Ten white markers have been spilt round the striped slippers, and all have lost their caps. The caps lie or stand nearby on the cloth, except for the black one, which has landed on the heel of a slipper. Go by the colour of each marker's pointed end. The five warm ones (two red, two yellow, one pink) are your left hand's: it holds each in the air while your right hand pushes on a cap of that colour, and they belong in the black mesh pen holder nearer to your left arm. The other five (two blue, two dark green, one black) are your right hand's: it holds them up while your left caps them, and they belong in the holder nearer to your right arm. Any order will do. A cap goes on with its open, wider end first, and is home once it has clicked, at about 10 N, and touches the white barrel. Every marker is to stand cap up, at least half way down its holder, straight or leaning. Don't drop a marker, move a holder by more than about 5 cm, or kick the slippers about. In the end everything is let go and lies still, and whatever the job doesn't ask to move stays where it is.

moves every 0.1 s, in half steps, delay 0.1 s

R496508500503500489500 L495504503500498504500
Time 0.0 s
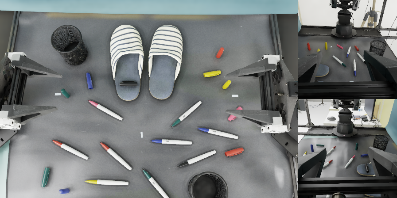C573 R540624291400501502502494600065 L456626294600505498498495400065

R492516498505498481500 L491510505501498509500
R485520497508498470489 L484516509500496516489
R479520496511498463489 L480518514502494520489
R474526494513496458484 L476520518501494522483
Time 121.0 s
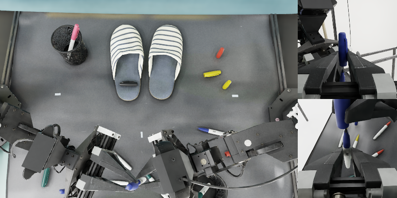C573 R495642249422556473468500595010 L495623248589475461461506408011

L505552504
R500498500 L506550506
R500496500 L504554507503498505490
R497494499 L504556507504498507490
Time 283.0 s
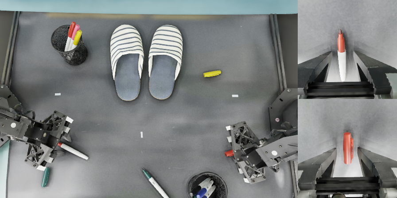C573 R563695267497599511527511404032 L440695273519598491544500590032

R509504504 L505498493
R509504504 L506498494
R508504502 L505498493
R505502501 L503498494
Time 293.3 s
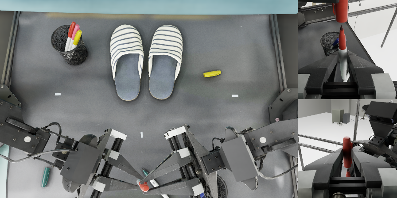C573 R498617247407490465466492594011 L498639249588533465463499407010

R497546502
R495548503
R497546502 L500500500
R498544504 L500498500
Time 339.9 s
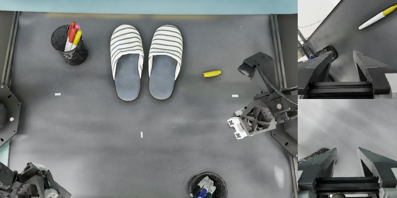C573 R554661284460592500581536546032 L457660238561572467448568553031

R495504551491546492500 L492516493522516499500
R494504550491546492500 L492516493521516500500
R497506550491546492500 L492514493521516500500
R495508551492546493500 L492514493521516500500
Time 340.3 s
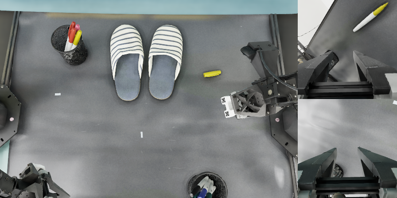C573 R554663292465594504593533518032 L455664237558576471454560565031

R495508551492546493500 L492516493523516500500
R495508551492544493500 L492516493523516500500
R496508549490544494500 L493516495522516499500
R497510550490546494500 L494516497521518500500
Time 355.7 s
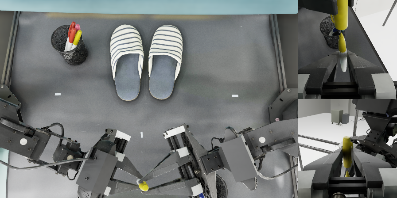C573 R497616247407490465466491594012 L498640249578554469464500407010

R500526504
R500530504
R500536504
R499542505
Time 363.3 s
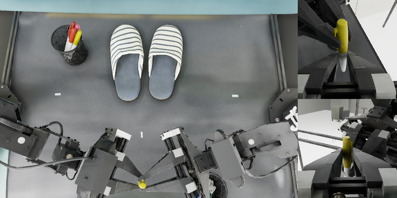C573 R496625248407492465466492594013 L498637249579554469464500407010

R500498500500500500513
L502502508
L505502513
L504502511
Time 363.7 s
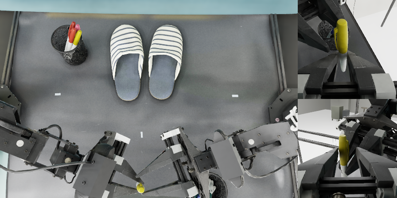C573 R496626248406493465466492594027 L497638247578554468462500407010

L503502510
R504496502 L504500507
R508496502 L502500503
R512496505
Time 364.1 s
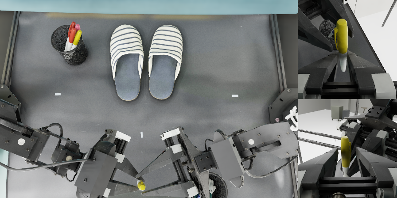C573 R496626248406493465466492594027 L498638248578554469463500407010

R517494506
R523494508 L488498516500498500491
R524494509 L476498535499496503491
R523496508 L467492558499490503491
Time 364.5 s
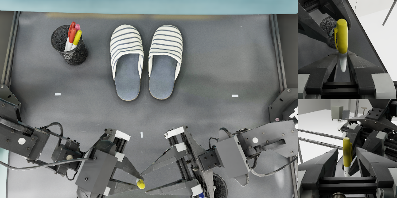C573 R499625249406493465466492594027 L497639250578555470464500407010

R521496509 L460484571499486503491
R519498505 L463484568500488500491
R517500506 L463488568501486502491
R517500506 L460492571501486502491
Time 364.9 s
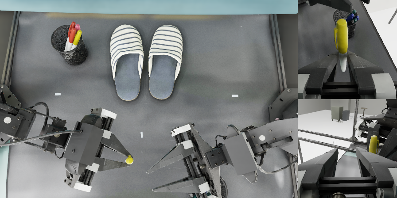C573 R502625250407492465466492594027 L490638263579557476472499404010

R516498507 L460492574501484502491
R512498505 L471492554500488500491
R512500505 L472494551501488502491
R515498505 L467496558499486503491
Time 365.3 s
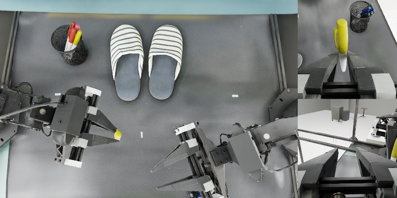C573 R503624250407492465466492594027 L485637273580558483479500402010

R516498507 L461496573499482503491
R513500506 L472498555499486503491
R512502505 L471498554501484502491
R513502506 L468500560500484504491
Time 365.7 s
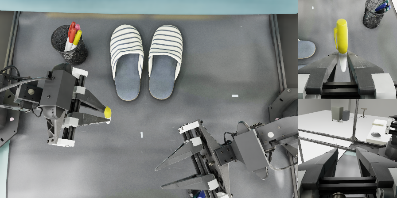C573 R505624251407492465466492594027 L480637283580559490489499401010

R516502507 L461500573500480504491
R512502505 L474500554499484503491
R510504506 L473502553499484503491
R513502506 L469504557500482504491
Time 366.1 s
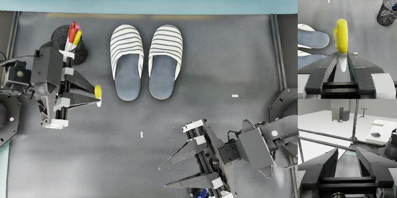C573 R507624251407492465466492594027 L475636294580560499499499400010

R514502508 L462504575500476504491
R513502506 L474502554500482504491
R513504506 L473504553500482504491
R513504506 L469506557500478504491
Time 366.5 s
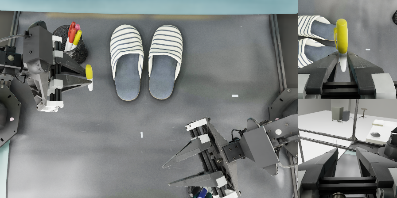C573 R509624252407492465466492594027 L470636305578561508511499401010

R514504508 L463504572499474503491
R510504506 L472506555499482503491
R510504506 L474506554499480505491
R511506507 L470508559499478505491
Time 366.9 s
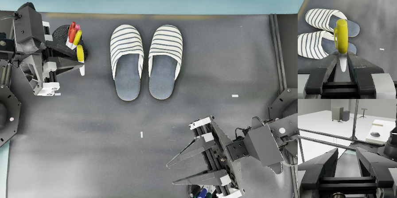C573 R511623253407492465466492594027 L464637316576562519524500403010

R514506508 L462508570499472505491
R511506507 L471508554498480504491
R511508507 L473510553498480504491
R511508507 L470512559498478504491
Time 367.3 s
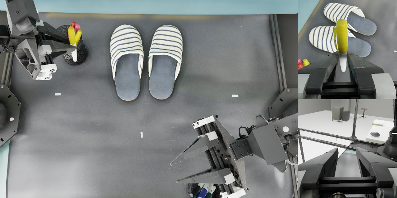C573 R512624253407492465466492594027 L459637326571564529538499407010

R512508509 L461514573499472505491
R509508508 L473512553499480505491
R511506507 L472522548499480505491
R511508507 L470530552496478505491
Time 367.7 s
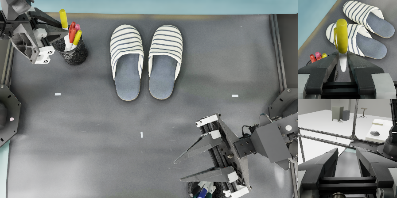C573 R514624254407492465466492594027 L453638337565565539551500414010

R513510506 L463536568496474505491
R508508507 L473528550498480504491
R510506506 L480546530498488504491
R511508507 L484568516498492504491
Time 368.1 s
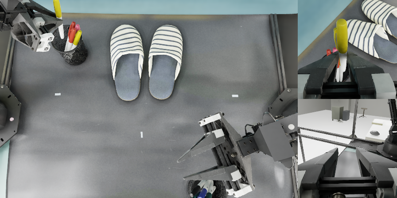C573 R516625255407492465466492594027 L448643346559566546561500421010

R513510506 L479582516497490502491
R508508507 L485558513497494502491
R508510507 L490556503
R508508507 L494562497
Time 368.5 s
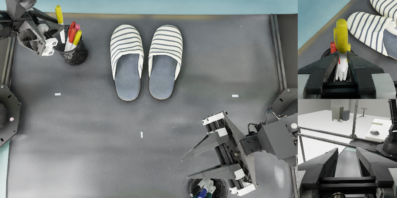C573 R517625255407492465466492594027 L445653348557567548565499424010

R508508507 L494566494
R508508507 L494554494
R506508506 L495538496
R505508504 L496534498
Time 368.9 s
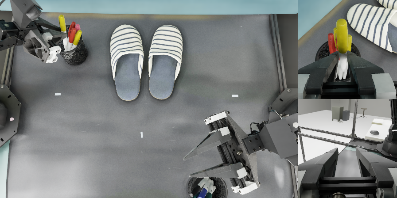C573 R519626256407492465466492594027 L444662347557567547565499424010

R505506504 L496532498
R505508504 L495530496
R504510502 L495528496
R502508503 L496526498
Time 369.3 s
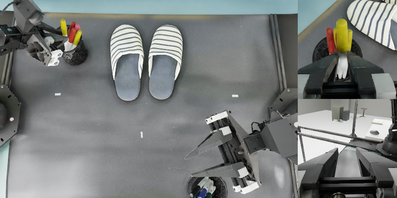C573 R519626256407492465466492594027 L444666347557567547565499424010

R504508502 L496526498
R504508502 L496526498
R502508503 L495522496
R502506503 L496516498
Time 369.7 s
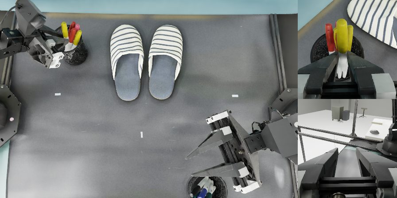C573 R520627256407492465466492594027 L443669347557567547565499424010

R501504502 L498512497
R501504502 L498508497
L498508497
L498508497
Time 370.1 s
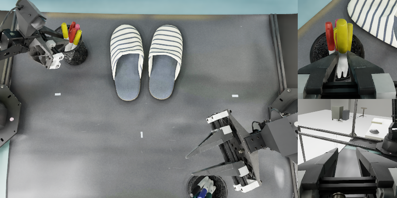C573 R520627256407492465466492594027 L443670347557567547565499424010

L499508498
L499504498
hold
hold
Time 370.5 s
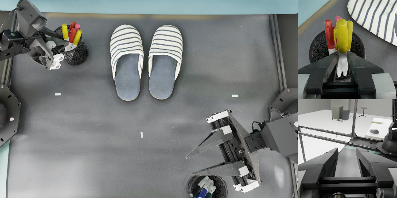C573 R520627256407492465466492594027 L443670347556568547565499424010

hold
L500500500500500500514
L502500499500500500512
L501500502500500500509
hold
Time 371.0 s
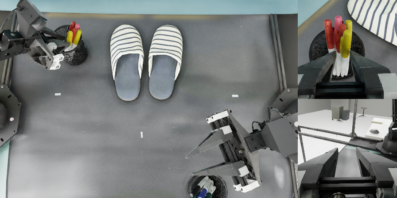C573 R520627256407492465466492594027 L443671347556568547565499424020

hold
hold
L486476487
L472452475
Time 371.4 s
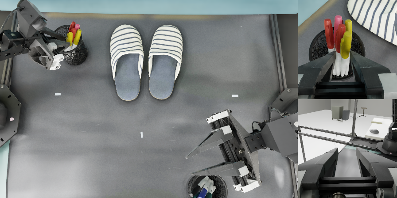C573 R520627256407492465466492594027 L443670346556568547565499424020

L463414468
L463390468
L488382491
L511384512
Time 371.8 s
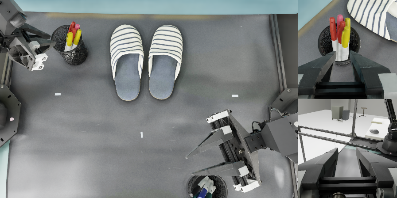C573 R520627256407492465466492594027 L436657341556569547565499424020

L518422515
L512458509
L507480505
L505486504
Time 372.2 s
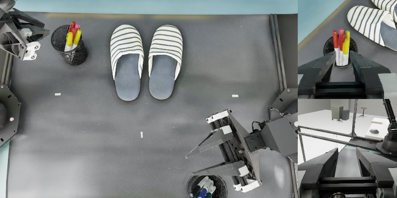C573 R520627256407492465466492594027 L437647342555569547565499424020

L505486504
L505486504
L505490504
L504494502
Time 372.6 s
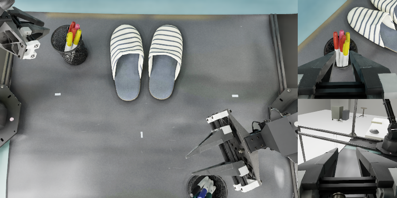C573 R520627256407492465466492594027 L438645343556568547565499424020

hold
hold
hold
hold
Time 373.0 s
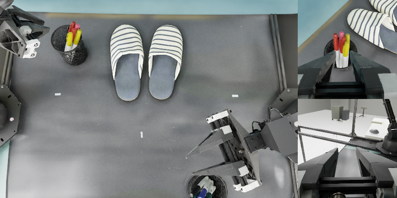C573 R520627256407492465466492594027 L438645343556568547565499424020

hold
hold
hold
hold
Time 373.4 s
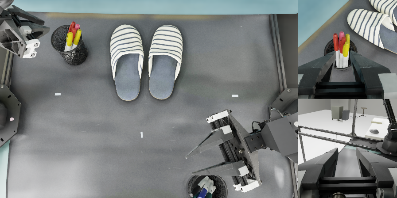C573 R520627256407492465466492594027 L438645343556568547565499424020

hold
hold
hold
hold
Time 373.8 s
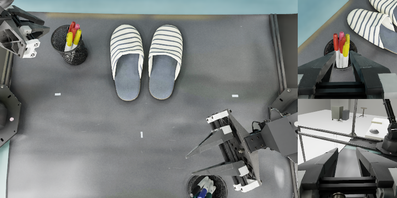C573 R520627256407492465466492594027 L438645343556568547565499424020

hold
hold
hold
hold
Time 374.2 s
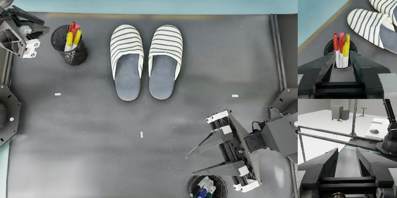C573 R520627256407492465466492594027 L438645343556568547565499424020

done
